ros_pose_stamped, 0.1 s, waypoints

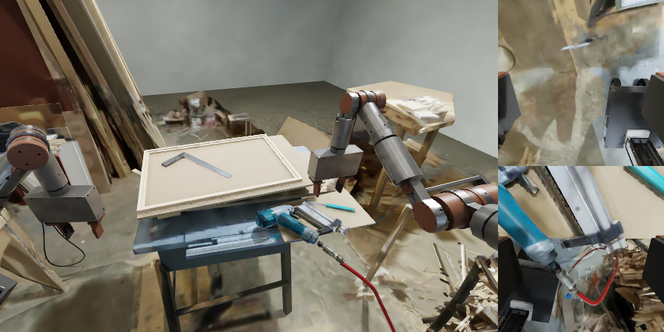R 742 -250 167, 0 0 -100, 25 -97 0, 72. L 584 452 145, 1 -1 -100, 2 -100 1, 72. Base. Head 0 34. Camera 148 2 652, 83 0 -55, 0 -100 0
right_pose: {position: {x: 0.7420, y: -0.2499, z: 0.1667}, orientation: {x: -0.992, y: -0.128, z: -0.002, w: 0.001}}
right_gripper: {position: 0.0720}
left_pose: {position: {x: 0.5835, y: 0.4521, z: 0.1450}, orientation: {x: 1.000, y: 0.011, z: 0.003, w: 0.005}}
left_gripper: {position: 0.0720}
base: {forward: 0.0000, left: 0.0000, turn_left: 0.000}
head: {pan: -0.001, tilt: 0.588}

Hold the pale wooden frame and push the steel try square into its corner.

right_pose: {position: {x: 0.7417, y: -0.2502, z: 0.1663}, orientation: {x: -0.992, y: -0.128, z: -0.004, w: 0.003}}
left_pose: {position: {x: 0.5833, y: 0.4524, z: 0.1451}, orientation: {x: 1.000, y: 0.011, z: 0.002, w: 0.005}}
base: {forward: 0.0191, left: 0.0032, turn_left: 0.001}
